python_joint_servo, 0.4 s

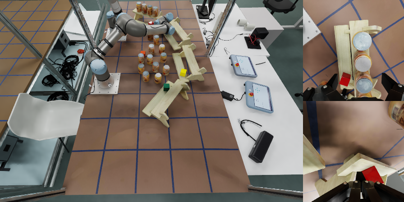R joints 128 -26 45 -113 -43 119, 476 422 72, -43 61 -67, -90 -31 30, 0. L joints -33 -73 -110 -87 87 -91, 325 601 300, 3 -2 -100, 53 85 0, 88. Camera 428 -1130 1005, -1 49 -87, 100 0 -1
right.servo_j([2.239, -0.461, 0.789, -1.967, -0.754, 2.076])
right.gripper.move(0.000)
left.servo_j([-0.581, -1.277, -1.925, -1.511, 1.518, -1.590])
left.gripper.move(0.088)

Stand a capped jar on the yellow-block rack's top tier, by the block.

right.servo_j([2.238, -0.472, 0.785, -1.958, -0.753, 2.075])
left.servo_j([-0.580, -1.277, -1.926, -1.510, 1.518, -1.589])
